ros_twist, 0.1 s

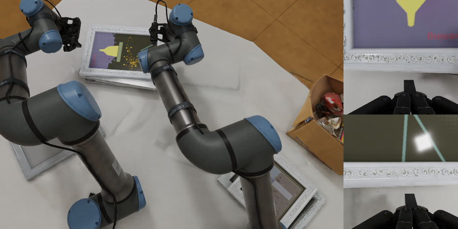R 734 179 112, 9 20 -98, 97 20 13, 1. L 652 578 111, 17 -15 -97, -97 -20 -14, 1. Camera 125 -14 1148, 30 9 -95, 28 -96 0

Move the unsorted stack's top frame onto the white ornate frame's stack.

right_twist: {linear: {x: -0.001, y: 0.002, z: -0.032}, angular: {x: 0.00, y: 0.00, z: 0.00}}
right_gripper: {position: 0.000}
left_twist: {linear: {x: 0.003, y: -0.007, z: -0.030}, angular: {x: 0.00, y: 0.00, z: 0.00}}
left_gripper: {position: 0.000}
